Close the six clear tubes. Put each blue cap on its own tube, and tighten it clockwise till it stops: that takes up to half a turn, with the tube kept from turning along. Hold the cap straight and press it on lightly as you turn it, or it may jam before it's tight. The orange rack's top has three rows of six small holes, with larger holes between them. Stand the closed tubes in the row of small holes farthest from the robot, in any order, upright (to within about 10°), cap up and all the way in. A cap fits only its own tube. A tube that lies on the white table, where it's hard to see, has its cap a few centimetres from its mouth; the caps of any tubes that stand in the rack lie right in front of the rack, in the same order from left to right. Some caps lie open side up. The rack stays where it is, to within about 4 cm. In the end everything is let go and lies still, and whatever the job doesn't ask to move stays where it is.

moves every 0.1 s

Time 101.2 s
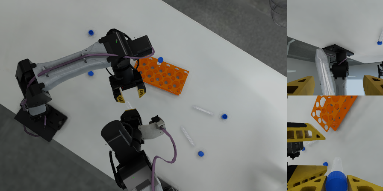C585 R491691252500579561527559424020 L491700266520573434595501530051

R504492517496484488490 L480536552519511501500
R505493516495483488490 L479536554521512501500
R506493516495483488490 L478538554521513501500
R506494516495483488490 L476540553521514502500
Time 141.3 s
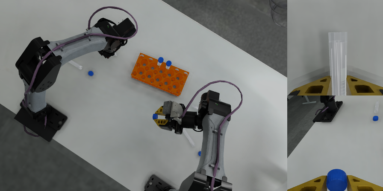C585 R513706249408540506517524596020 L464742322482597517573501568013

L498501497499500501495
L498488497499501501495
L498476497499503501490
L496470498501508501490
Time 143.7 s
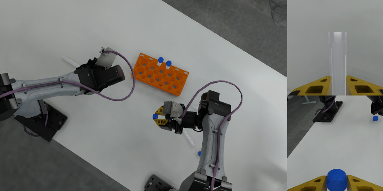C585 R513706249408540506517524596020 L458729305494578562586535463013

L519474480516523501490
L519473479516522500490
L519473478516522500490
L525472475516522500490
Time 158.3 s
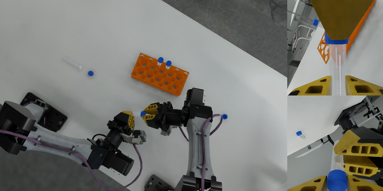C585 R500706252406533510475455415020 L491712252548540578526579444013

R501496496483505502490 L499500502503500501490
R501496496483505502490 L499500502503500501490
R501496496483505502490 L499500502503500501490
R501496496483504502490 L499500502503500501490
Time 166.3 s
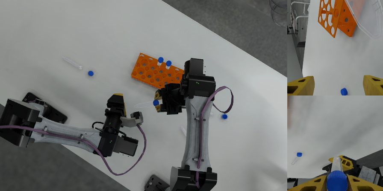C585 R511703261442581490510494401020 L481715265520552583504584446051

R522499519519485492490 L478507526488500521500
R519499518517488493490 L481504519489501517500
R521498520518486492490 L480505522488501518500
R523498521519484491490 L478507522485501519500
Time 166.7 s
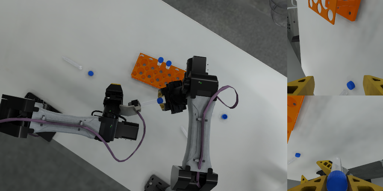C585 R515703263449586492524506403020 L476718275507562578491579439051

R520498520517487493490 L481506515487502516500
R522497520517486492490 L478506518485502516500
R523497521518484490490 L475507518482503517500
R526494525521482488490 L469509521478504518500
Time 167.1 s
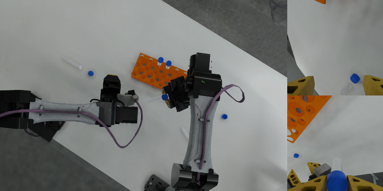C585 R519702266456590496538515409020 L470721284494571570481568430051

R528493525521480487490 L466509524476504518500
R530492526521479486490 L465510519474507517500
R532491527521479485490 L467510515472509514500
R532491525520478484490 L467509511471511511500
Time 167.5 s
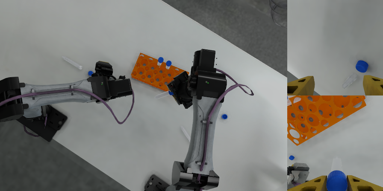C585 R525699270466594503556523420020 L458725294480582554472548417051

R532490525519478484490 L468508509470512508500
R530490527518478483490 L470506506469513504500
R529491528518478483490 L471506504468514500500
R524495532517478482490 L472505501469516496500
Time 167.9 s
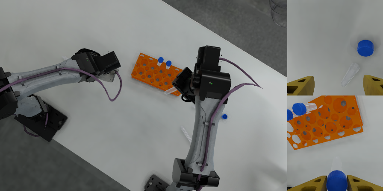C585 R531697273476597509572524435020 L448728301476591535467526409051

R519497536517478481490 L473503499470518492500
R513499543518478480490 L478501496472519488500
R508500547518478480490 L482500495475519484500
R503499551519478480490 L489504493480518483500
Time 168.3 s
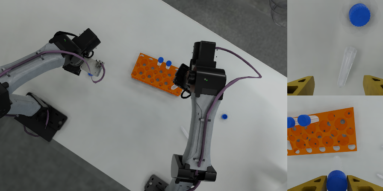C585 R534698278489599513586516452020 L436730305482597513461505408051

R503497552519480481490 L496506491484517484500
R506495544517485485490 L504504490489514486500
R507495541516488487490 L509499491493511488500
R507495538515490488490 L511496492495508490500
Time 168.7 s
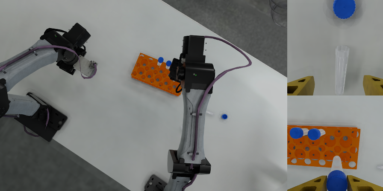C585 R534700286500598519595506470020 L432733305491600503452498413051

R505495537515491489490 L510494493496505491500
R503495534514493491490 L508494493497504492500
R504496530513495493490 L507494493497503493500
R505500527512496495490 L507494493497502494500
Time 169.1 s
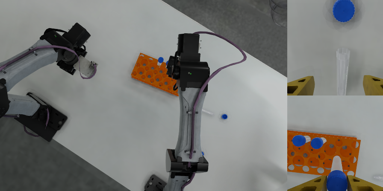C585 R533700290504597523597502476020 L433733305492600503450499414051

R506503524511497496490 L507494493497502494500
R505502523511497496490 L507493493497502494500
R504495524513497496490 L507493493497502494500
R504487524514498497490 L507494493497502494500
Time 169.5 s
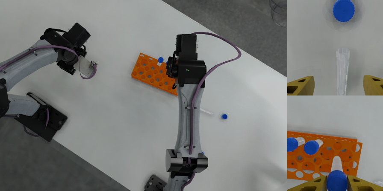C585 R534707291506598521597499477020 L433733305492600503450499414051

R504483522514498497490 L507494493497502494500
R504483520513498498490 L507493493497502494500
R504484518513498498490 L507493493497502494500
R504484518512498498490 L507493493497502494500
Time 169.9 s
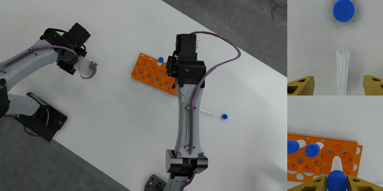C585 R534707291506597523598499478020 L433733305492600503450499414051

R504483518512499498490 L507494493497502494500
R504484518512499498490 L507493493497502494500
R504483518512499498490 L506494494497502494500
R504484518512499498490 L505495494497502495500
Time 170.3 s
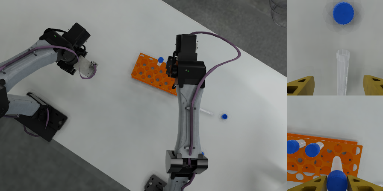C585 R534707291506597523598499478020 L434733304494600502449499414051

R504484518512499498490 L504495494497501495500
R504484518512499498490 L504495495498501496500
R504484518512499498490 L504495495498501496500
R504484518512499498490 L504495495498501496500
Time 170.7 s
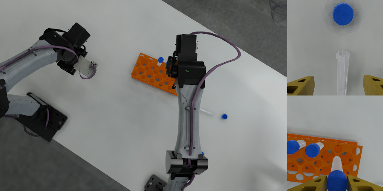C585 R534707292506597524598499478020 L434733304494600502449499414051

R503484518511499498490 L504495495498501496500
R503484516510499499490 L504495495498501496500
R502485512509499499490 L504495495498501496500
R502486511508500499490 L503495495498501496500
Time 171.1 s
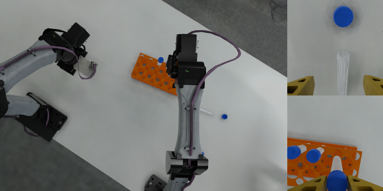C585 R534706293507596527598499479020 L434732304496600502449500414051

R502486510507500500490 L502497496498501498500
R502487509507500500490 L500499497
R501488509506500500490 L499500498
R501488509506500500490
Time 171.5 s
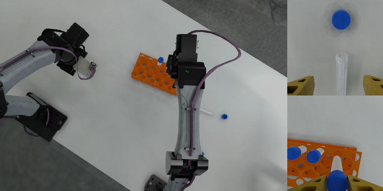C585 R534706294507596528598499479020 L435731303497600501448500414051

R501488509506500500490
R501488509506500500490
R501488509506500500490
R501488508506500500490
R501490507505500500490
R501493504504500500490
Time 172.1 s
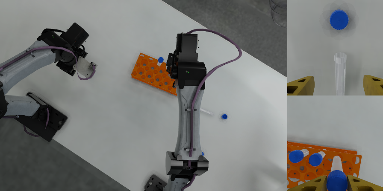C585 R534705295507595531598499479020 L435731303497600500448499415051

R501494503
R501494502
R501496501
R501498501
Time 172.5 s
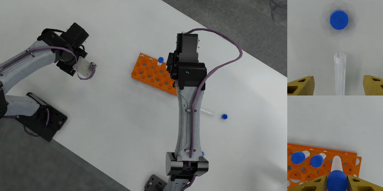C585 R534704296507594532598499479020 L434731303497600500448499414051

R501498500
R501498500
R501498500
R501498500
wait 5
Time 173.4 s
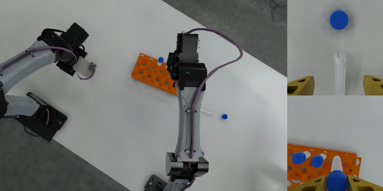C585 R534703296507594533598500479020 L434731303497600500448499414051

hold
R500502499
R500503500
R500502500
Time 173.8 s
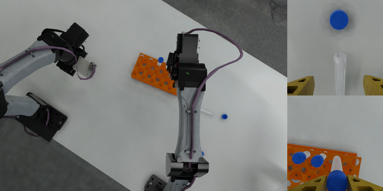C585 R534703296507594533598500479020 L435731303497600501448499414051

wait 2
R501505498497500501490 L499509501
R502508497496500501490 L497516501
R502510496495500501490 L496520500500501500500
R501512497495500501490 L495523498
R502514498495500501490 L497520499
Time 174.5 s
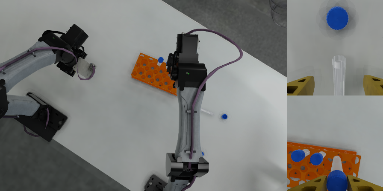C585 R534703295507594532598499480020 L433736303497600500448499415051

R502516499495500501490 L498518500
R502517499495500501490 L499515500
R502516499495500501490 L499515500
R501516499496500501490 L499515499
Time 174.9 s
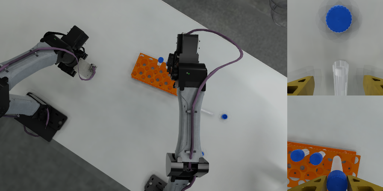C585 R534703295507594532598499480020 L433739303498600501448500415051

R501516499496500502490 L499515498
R501517499495500502490 L498514498
R501513500496500501490 L498511498
R501512500497501501490 L498509498
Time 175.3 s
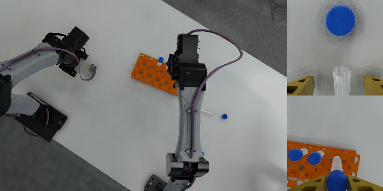C585 R535704295507595531598499480020 L433741304498600501448500415051

R501512500497500501490 L498507497
R500513500497500502490 L498507497
R500513500497500502490 L497507496
R500512500497500502490 L497507496
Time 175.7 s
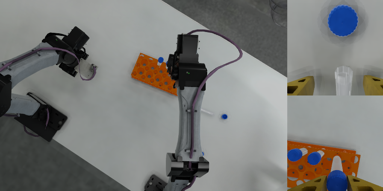C585 R535705295507595531598499480020 L434741304499600502448501415051

R500511501497501501490 L497507496
R501511501497501501490 L497507496
R501511501497501501490 L497507496
R500511501497500502490 L498506497
